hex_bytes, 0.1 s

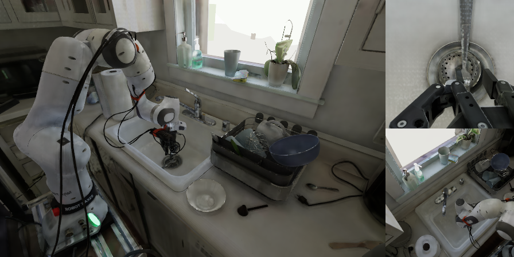R -143 721 835, -9 98 -15, -81 1 59, 33. Camera 589, 0 55 84, 100 1 0

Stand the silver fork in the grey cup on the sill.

8057FD830800800800A27
